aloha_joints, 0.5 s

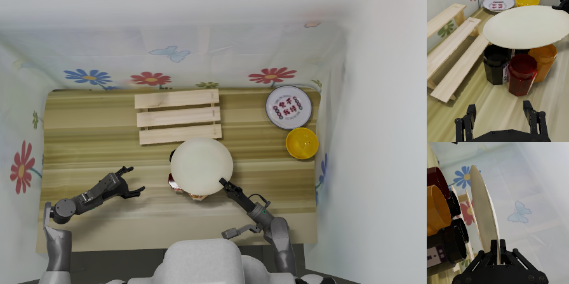R joints -27 0 0 -91 -102 -46 -40, 323 -36 170, 67 71 22, -1 -29 96, 4. L joints 29 46 -15 -106 -23 9 -59, 340 251 155, 44 -75 -50, -86 -51 0, 72. Camera 129 -7 1502, 24 0 -97, -3 -100 0
[0.507, 0.804, -0.270, -1.850, -0.393, 0.161, -1.037, 0.99, -0.480, 0.000, -0.007, -1.595, -1.783, -0.810, -0.701, 0.05]

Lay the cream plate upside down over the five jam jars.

[0.507, 0.804, -0.270, -1.850, -0.393, 0.161, -1.037, 1.00, -0.449, 0.067, -0.166, -1.536, -1.903, -0.543, -0.800, 0.00]
